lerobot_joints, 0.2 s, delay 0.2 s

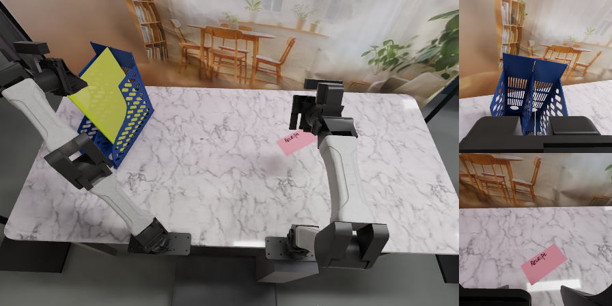R joints -1 72 72 -40 1 0, 341 -231 235, 76 -3 -65, -3 -100 0, 74. L joints 47 121 135 -66 58 34, 414 472 295, 84 -34 -42, -28 -94 20, 5. Camera -150 -1 894, 49 1 -87, 4 -100 1
{"right_j1.pos": -1.1, "right_j2.pos": 72.3, "right_j3.pos": 71.6, "right_j4.pos": -40.1, "right_j5.pos": 0.9, "right_j6.pos": 0.4, "right_grip.pos": 99, "left_j1.pos": 46.7, "left_j2.pos": 121.0, "left_j3.pos": 134.8, "left_j4.pos": -65.8, "left_j5.pos": 57.7, "left_j6.pos": 34.3, "left_grip.pos": 6}

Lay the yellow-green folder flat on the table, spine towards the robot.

{"right_j1.pos": -1.1, "right_j2.pos": 72.3, "right_j3.pos": 71.6, "right_j4.pos": -40.1, "right_j5.pos": 0.9, "right_j6.pos": 0.4, "right_grip.pos": 99, "left_j1.pos": 52.1, "left_j2.pos": 110.9, "left_j3.pos": 132.6, "left_j4.pos": -67.2, "left_j5.pos": 62.8, "left_j6.pos": 35.2, "left_grip.pos": 0}
